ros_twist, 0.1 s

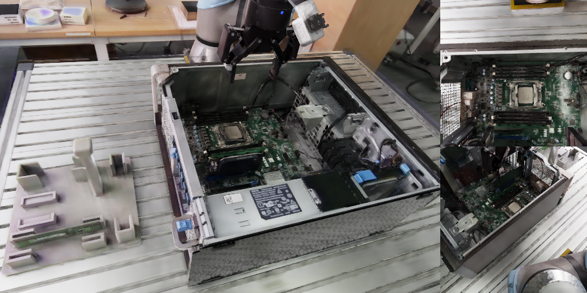R 355 -37 211, 0 -1 -100, 0 100 -1, 87. Camera 768 -270 512, -62 29 -73, 29 95 13

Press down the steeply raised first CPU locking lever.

finished: true
